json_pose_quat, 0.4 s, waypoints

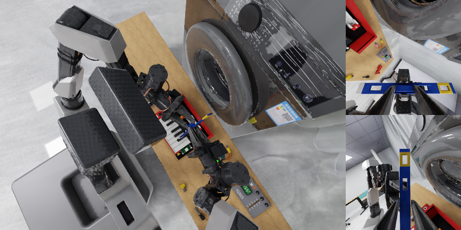R 289 -73 609, 14 99 -8, 83 -16 -53, 17. L 287 -51 613, 29 -94 -19, 53 0 85, 28. Camera 186 -105 1167, 13 19 -97, 83 -56 0
{"right": {"position": [0.289, -0.073, 0.609], "rotation": [0.569, -0.666, -0.309, -0.370], "gripper": 0.017}, "left": {"position": [0.287, -0.051, 0.613], "rotation": [0.633, 0.704, 0.312, -0.075], "gripper": 0.028}}

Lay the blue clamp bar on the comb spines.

{"right": {"position": [0.288, -0.073, 0.609], "gripper": 0.030}, "left": {"gripper": 0.014}}
